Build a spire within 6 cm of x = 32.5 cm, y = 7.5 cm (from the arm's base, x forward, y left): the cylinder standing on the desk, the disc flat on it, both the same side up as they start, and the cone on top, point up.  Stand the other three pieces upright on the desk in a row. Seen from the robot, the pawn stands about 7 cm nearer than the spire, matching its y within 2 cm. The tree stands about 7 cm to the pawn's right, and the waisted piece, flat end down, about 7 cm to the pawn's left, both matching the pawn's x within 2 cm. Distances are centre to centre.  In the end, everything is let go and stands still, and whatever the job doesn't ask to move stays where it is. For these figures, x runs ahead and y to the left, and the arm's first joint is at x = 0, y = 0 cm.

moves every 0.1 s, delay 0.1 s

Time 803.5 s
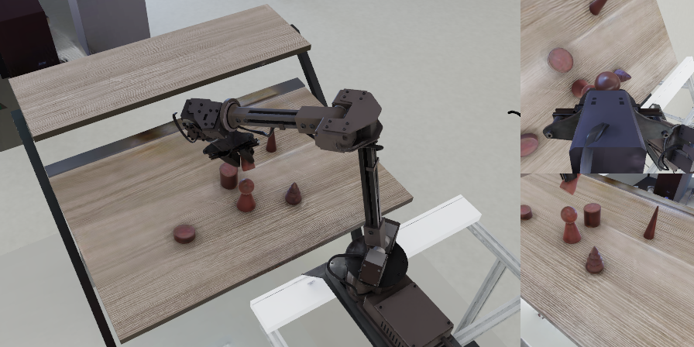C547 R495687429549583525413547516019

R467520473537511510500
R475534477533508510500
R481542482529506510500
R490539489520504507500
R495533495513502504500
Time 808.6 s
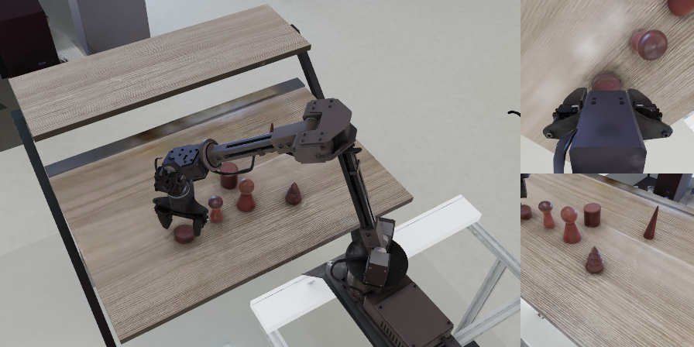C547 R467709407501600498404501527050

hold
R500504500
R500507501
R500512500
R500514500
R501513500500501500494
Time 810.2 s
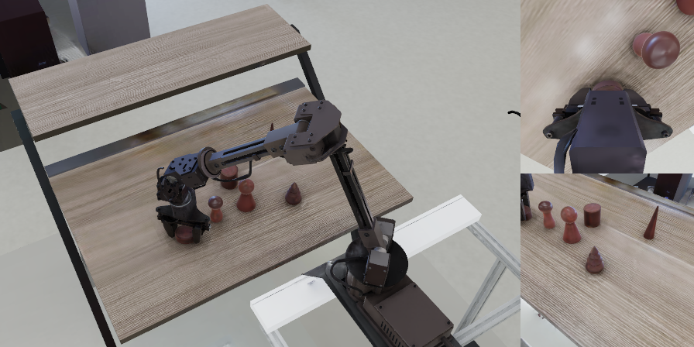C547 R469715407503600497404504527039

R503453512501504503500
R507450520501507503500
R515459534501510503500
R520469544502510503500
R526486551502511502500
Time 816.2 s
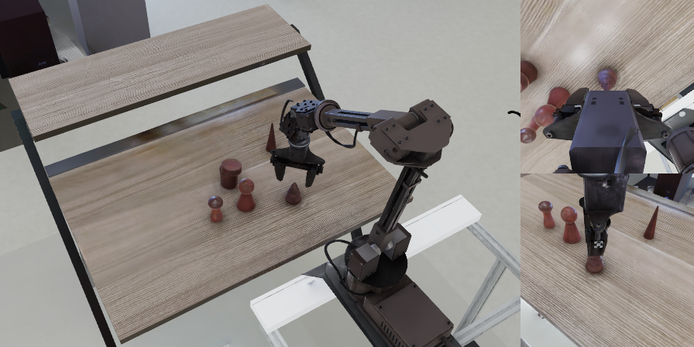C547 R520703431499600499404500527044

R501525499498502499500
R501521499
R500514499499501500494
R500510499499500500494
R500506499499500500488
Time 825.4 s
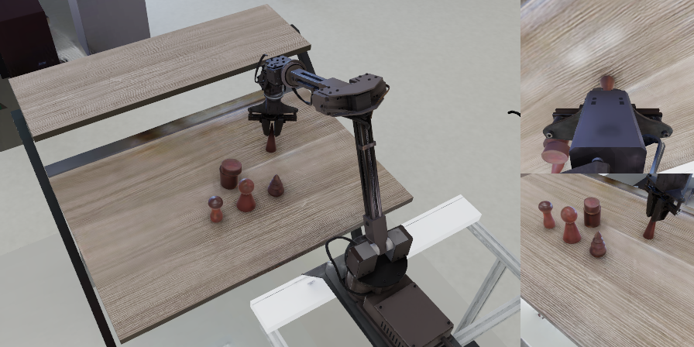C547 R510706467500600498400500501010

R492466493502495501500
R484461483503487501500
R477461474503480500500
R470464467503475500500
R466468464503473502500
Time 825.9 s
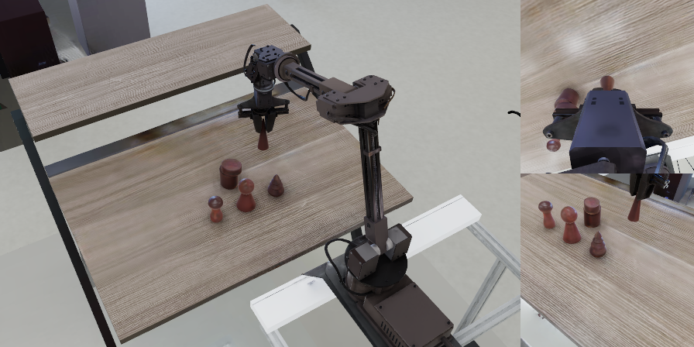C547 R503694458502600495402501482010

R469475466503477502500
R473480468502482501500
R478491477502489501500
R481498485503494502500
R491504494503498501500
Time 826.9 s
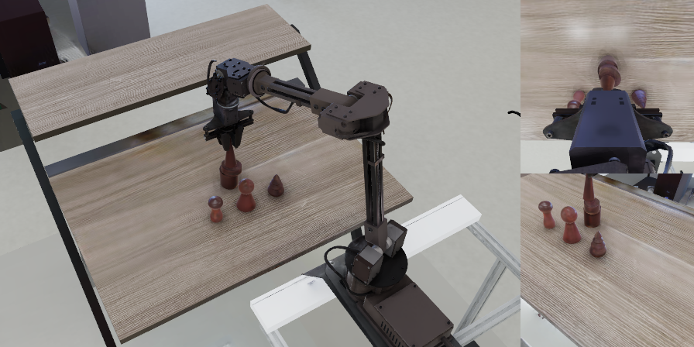C547 R489689441501600497413500450010

R500496504
R500497504
R500497503
R500497503
R500498502
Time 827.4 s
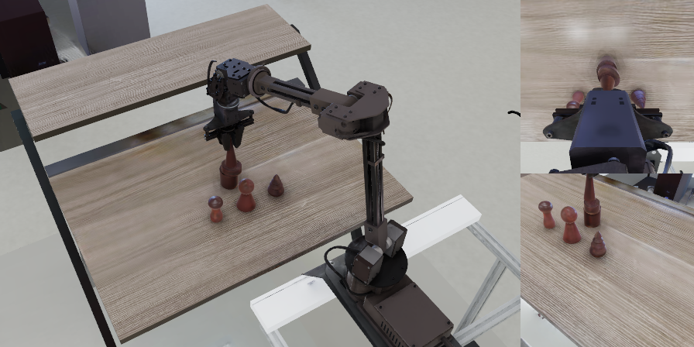C547 R489689441502600498413500451010

hold
R501504502
R502508502499501500500
R502509502
R501509501500500500500
R501507500
R502506499
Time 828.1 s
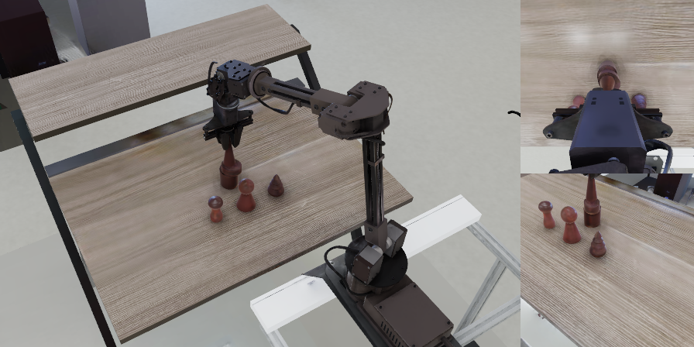C547 R488690442499600500413500451010

R502505499499500499523
R502504499498500499523
R501503499498500499515
R502503499
R502503500
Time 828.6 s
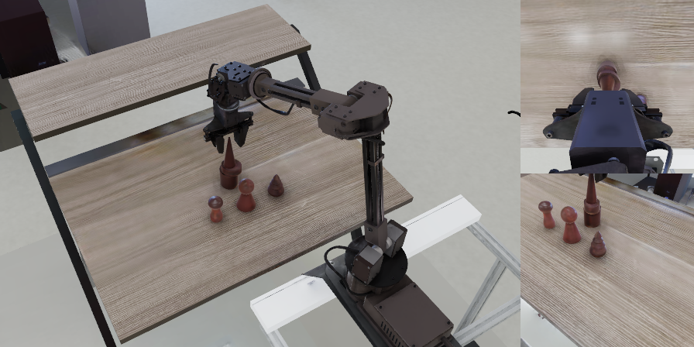C547 R488691442499600500413500451032

R501503499
hold
hold
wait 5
R501491499
R502483498
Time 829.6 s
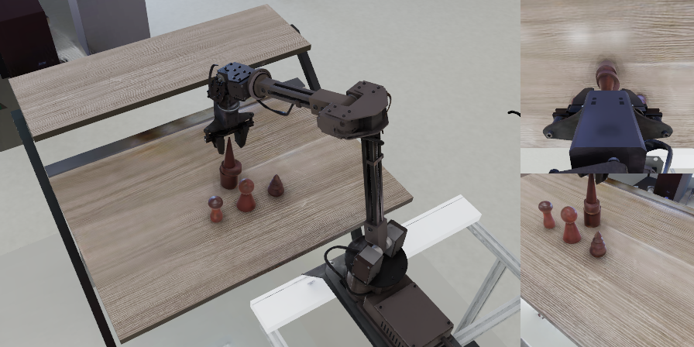C547 R489691442500600500413500451032

R502470501
R502460504501499501500
R504460511502499502519
R507467515502499502519
R506477512502500501511
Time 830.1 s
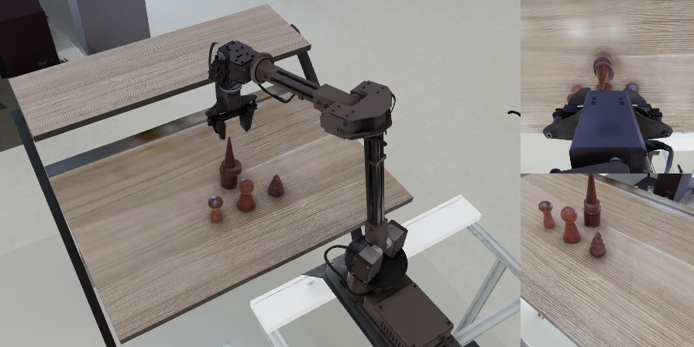C547 R491680443503600497413501451045

R504483509
R501490504
R500493502
R500495501
R499495501
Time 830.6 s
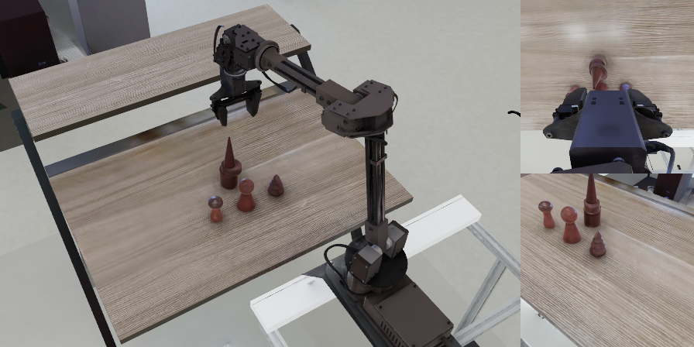C547 R492676446502600497412500452050

R499495501
R499495501
R500497500
hold
hold
hold
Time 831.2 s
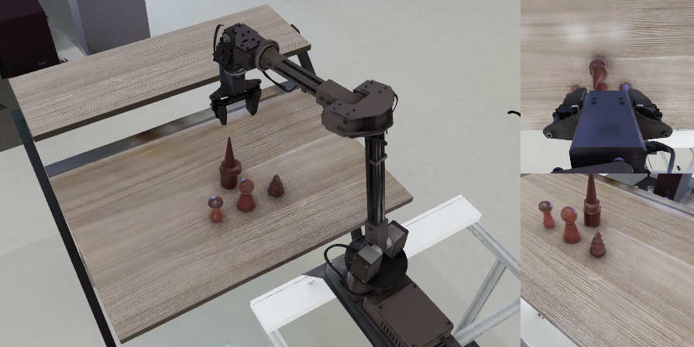C547 R492675446502600498413500451050

hold
hold
hold
hold
hold
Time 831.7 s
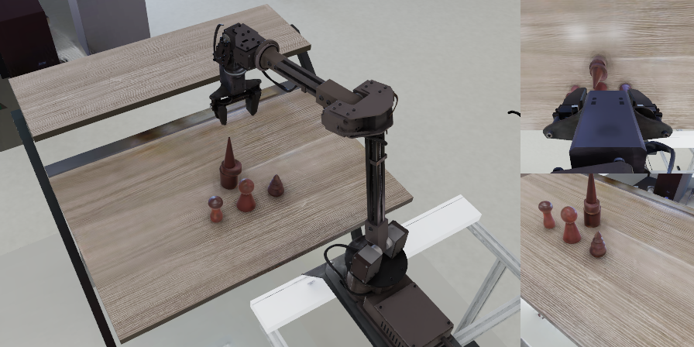C547 R492675446502600498413500451050

hold
hold
hold
hold
hold
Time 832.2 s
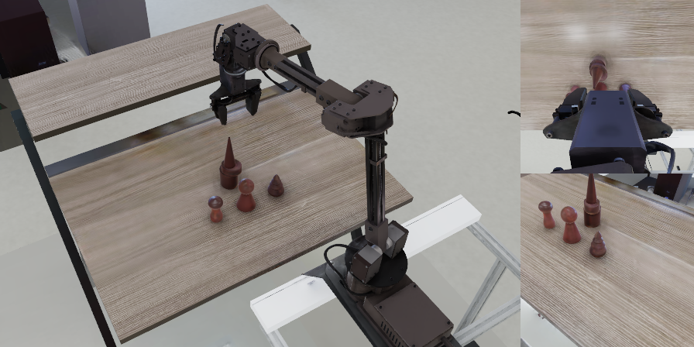C547 R492675446502600498413500451050

done
